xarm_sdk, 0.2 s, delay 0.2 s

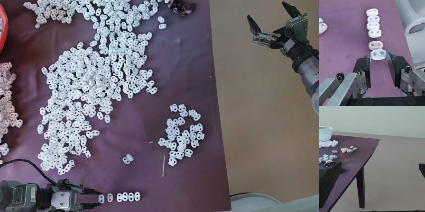R 546 -190 156, 95 18 -24, 19 -98 1, 100. L 183 335 23, -15 -68 -72, -98 21 1, 21. Camera 135 184 965, 26 -6 -96, -22 -97 0
right.set_servo_cartesian([545.6, -189.5, 156.4, 178.1, -76.0, 12.5])
right.set_gripper_position(850)
left.set_servo_cartesian([182.9, 334.7, 23.4, 179.1, -44.0, -101.2])
left.set_gripper_position(178)

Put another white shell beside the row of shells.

left.set_servo_cartesian([182.0, 331.5, 12.6, 179.7, -43.3, -101.1])
left.set_gripper_position(145)
